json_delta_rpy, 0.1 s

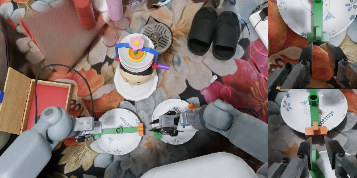R 244 -35 89, 13 68 -72, 98 -17 0, 23. L 279 183 104, -4 -26 -96, -98 18 0, 23. Camera 118 64 1436, 21 -5 -98, -24 -97 0

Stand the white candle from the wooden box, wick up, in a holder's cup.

{"right": {"position": {"x": 0.0, "y": 0.2, "z": 0.4}, "grip": 0.24}, "left": {"grip": 0.24}}
